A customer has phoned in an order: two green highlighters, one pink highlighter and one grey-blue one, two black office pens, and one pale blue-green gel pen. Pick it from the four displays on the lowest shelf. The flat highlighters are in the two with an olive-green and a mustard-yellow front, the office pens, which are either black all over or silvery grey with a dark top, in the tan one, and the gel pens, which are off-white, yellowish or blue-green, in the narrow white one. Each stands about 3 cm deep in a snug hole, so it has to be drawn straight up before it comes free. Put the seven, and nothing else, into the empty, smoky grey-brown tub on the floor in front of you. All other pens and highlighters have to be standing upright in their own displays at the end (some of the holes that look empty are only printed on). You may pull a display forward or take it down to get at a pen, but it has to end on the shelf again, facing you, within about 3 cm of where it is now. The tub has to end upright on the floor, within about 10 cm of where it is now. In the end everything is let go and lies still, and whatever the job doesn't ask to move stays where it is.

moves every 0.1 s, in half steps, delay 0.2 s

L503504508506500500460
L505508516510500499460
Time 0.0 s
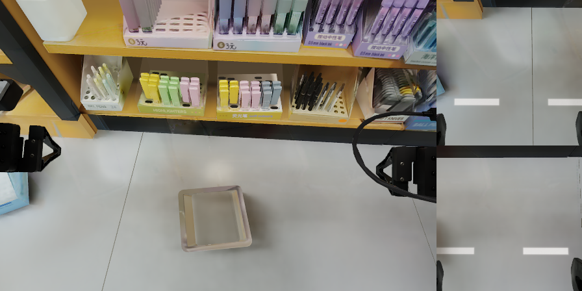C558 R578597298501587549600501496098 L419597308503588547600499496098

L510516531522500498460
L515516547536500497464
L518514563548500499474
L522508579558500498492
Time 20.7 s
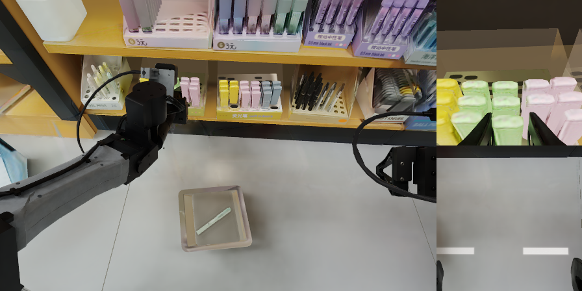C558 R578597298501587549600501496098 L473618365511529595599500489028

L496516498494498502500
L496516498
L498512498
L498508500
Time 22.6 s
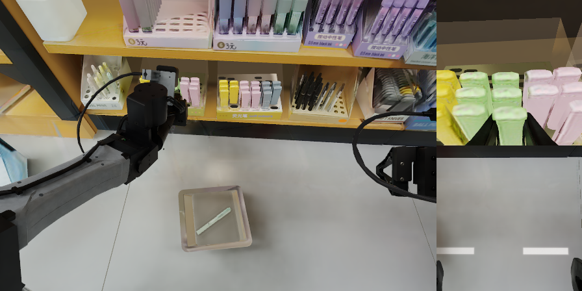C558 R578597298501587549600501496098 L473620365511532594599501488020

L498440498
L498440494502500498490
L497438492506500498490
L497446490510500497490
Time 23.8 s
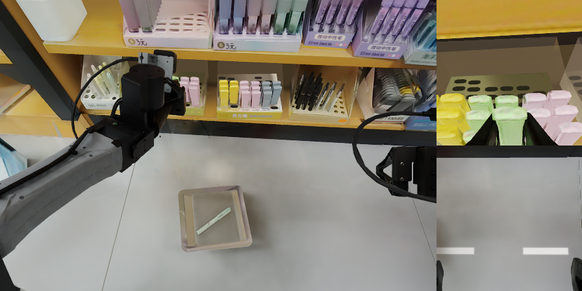C558 R578597298501587549600501496098 L472612366511535593599501488020

L500474496508500499490
L500476496506500500490
L502484496
L502494498
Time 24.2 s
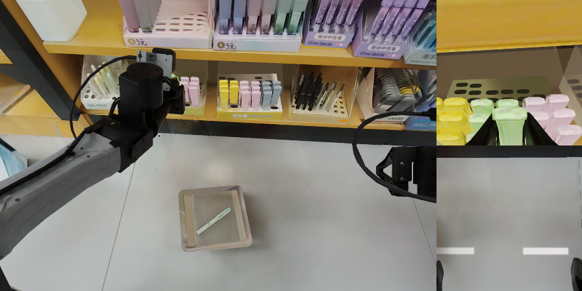C558 R578597298501587549600501496098 L472610366511533594599501488021

hold
L502504500
L502504500
L502504500
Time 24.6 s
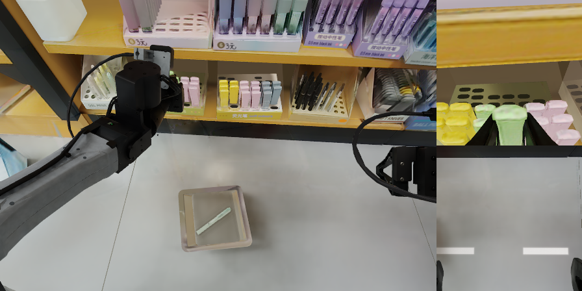C558 R578597298501587549600501496098 L472608365511531594599501489021

L500504500
L500504500
L500504500
L502504500
L500504500
hold
L500504500
L502504500
L502504500
L500504502
L500504502
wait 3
L499502484
L498500466494500500490
L497502430488500501490
L499496400482502501490
L514502383472506502490
L528516380462508503504
L542542383450512508500
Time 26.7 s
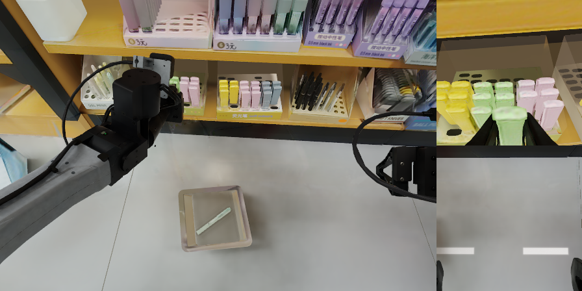C558 R578597298501587549600501496098 L473607356512536593599502486020

L548558384443512512490
L550552386443512512490
L548548384443512512490
L546552384443512514490
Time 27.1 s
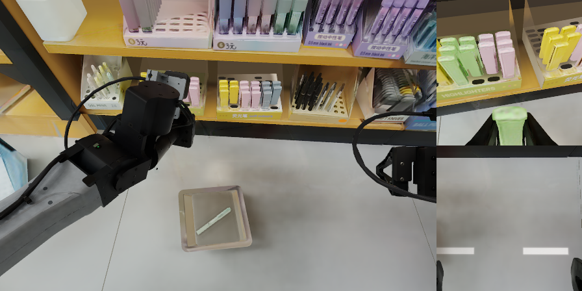C558 R578597298501587549600501496098 L482609339518554582597501477020

L546562384441514518504
L546570384439514520500
L544574385439514522490
L537566393445512522490
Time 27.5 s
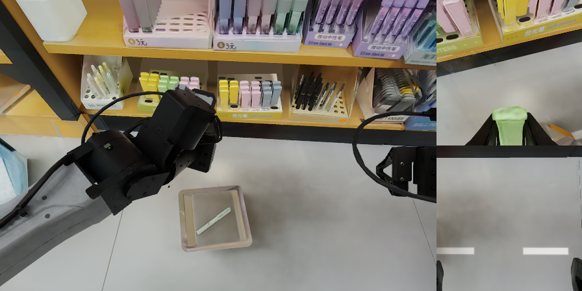C558 R578597298501587549600501496098 L492612323522571567595500468021

L529558402451510519490
L516546421459506517490
L509538435467502514490
L501528456477500512490
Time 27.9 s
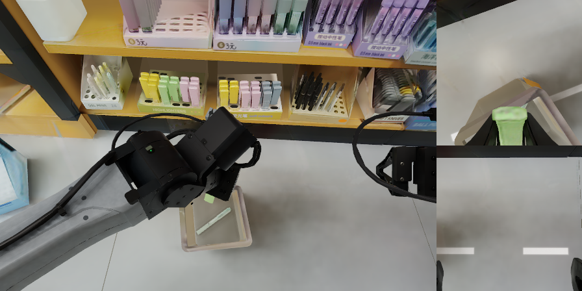C558 R578597298501587549600501496098 L501619309520586547591501459021

L494522470483498509490
L491516481486498507490
L493514486490498505490
L495512488490498505490
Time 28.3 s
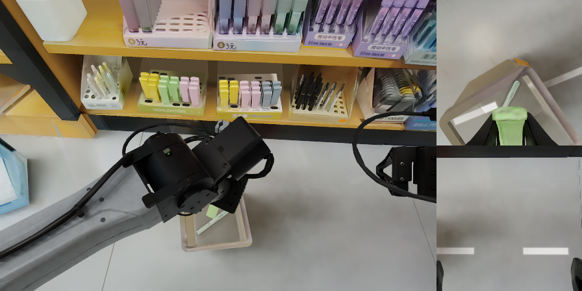C558 R578597298501587549600501496098 L502622303518590540591501458021

L495512490492498505490
L495512490492498505490
L495508492
L498504496
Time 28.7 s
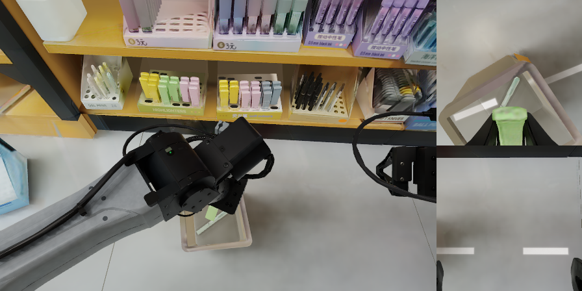C558 R578597298501587549600501496098 L502623303516591537591501458021

hold
hold
hold
L502512500
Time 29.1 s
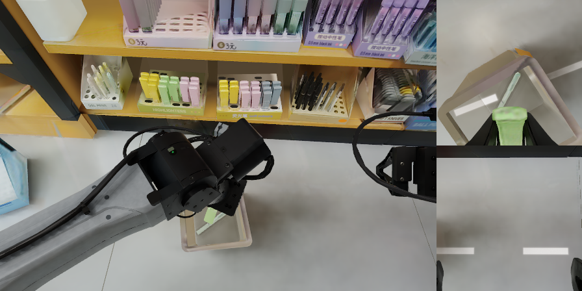C558 R578597298501587549600501496098 L502623302515592536591501459021

L502526500
L502558498
L502586496
L504598498
L508590505506500494490
L515576511509500489490
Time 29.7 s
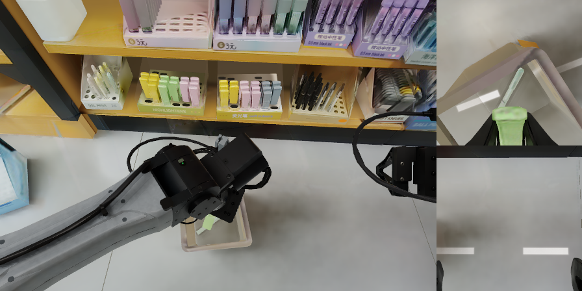C558 R578597298501587549600501496098 L500634300512594533591503459020

L515568511509500489490
L515554511507500489490
L513546511507500491490
L511540509506500494490
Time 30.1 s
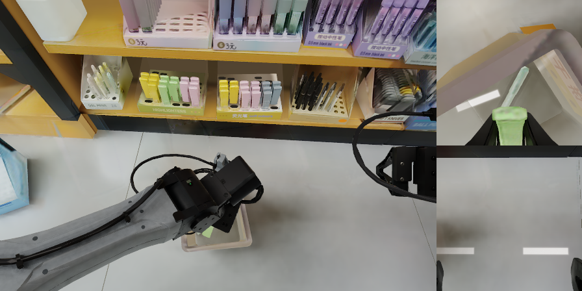C558 R578597298501587549600501496098 L500647300513593534591503459020

L506538506
L504526504502500498514
L502518502502500498508
L500512500502500500505
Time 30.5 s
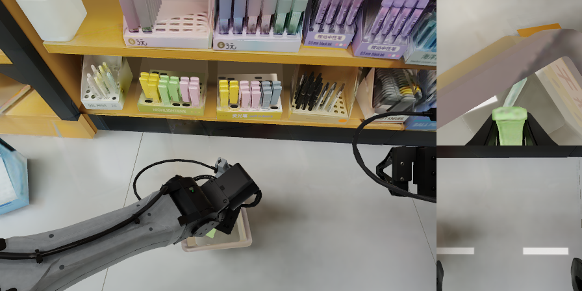C558 R578597298501587549600501496098 L502652301515592535591501459022

L498512500
L496512498
L494512498
L494512498
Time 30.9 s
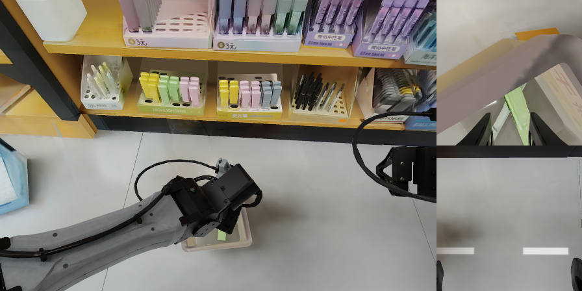C558 R578597298501587549600501496098 L502652302516592536591500459029

L494508498
hold
hold
hold
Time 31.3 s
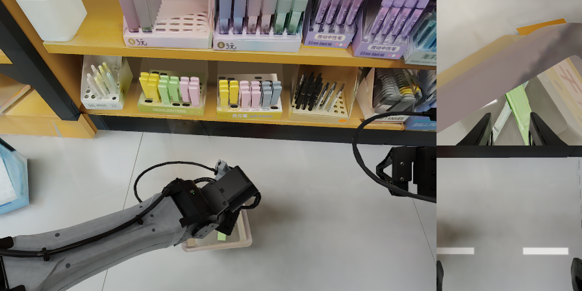C558 R578597298501587549600501496098 L502654301515592535591501459029

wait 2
L498482500502500500500
L498464500
L498424502508500497500
L500384506512500493500
L488356523523496488500
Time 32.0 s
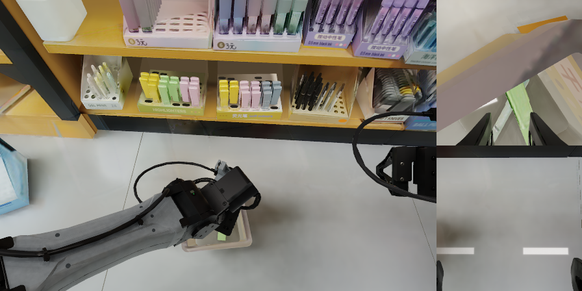C558 R578597298501587549600501496098 L501654301514593535591502459029

L470348536529492484500
L440380556537486485500
L421412576541484485500
L410438591547480487500
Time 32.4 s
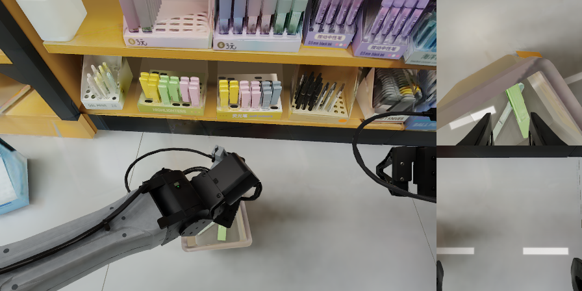C558 R578597298501587549600501496098 L501637304519588544592500460029

L412448594551482486500
L425440600557484484500
L429430605561484482500
L431420609565484481500
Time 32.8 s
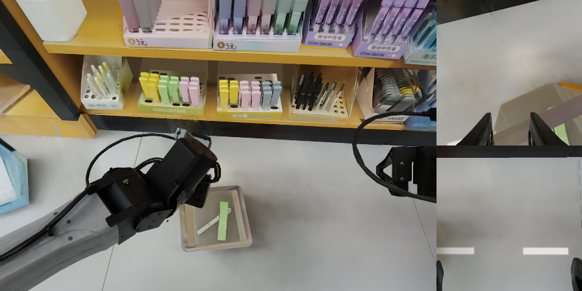C558 R578597298501587549600501496098 L485632315517577561596502471029

L431416609565484481500
L434414611565486483500
L436412611567486485500
L460418611561492488500
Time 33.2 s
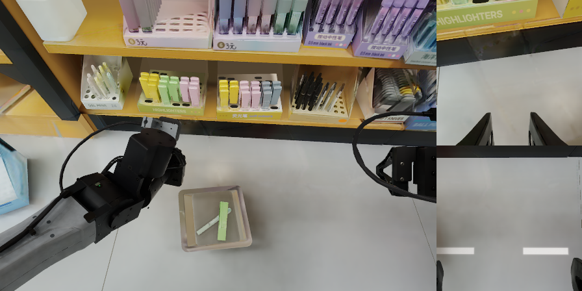C558 R578597298501587549600501496098 L472630330513560579598503482029

L482434612551496490500
L503450598538502493500
L512450583530504492500
L517432571525506490500
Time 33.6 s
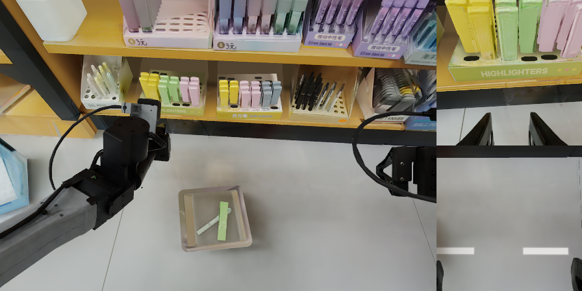C558 R578597298501587549600501496098 L463627345507542590600503491029

L516426563523506490500
L513438543520506493500
L510452527516506495500
L507462516512506495500
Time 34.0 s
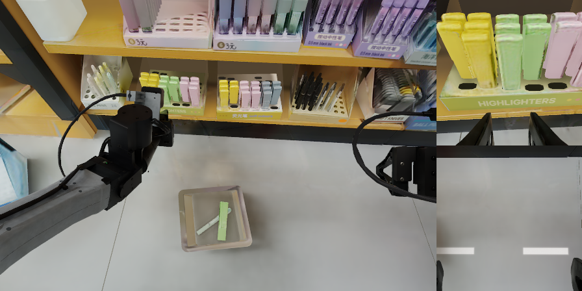C558 R578597298501587549600501496098 L464625354507537593600502491029

L507462516512506495500
L507462516512506495500
L505462516512504495500
L505466514510504495500
